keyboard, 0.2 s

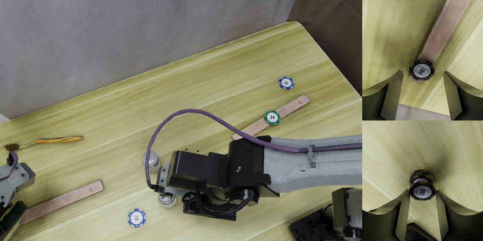R 81 655 124, -19 98 3, 13 0 99, 39. L -368 669 88, 25 94 23, 74 -3 -67, 62. Camera 702, 0 90 43, 100 0 0

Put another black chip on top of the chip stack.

R> r1 x13 L> x1
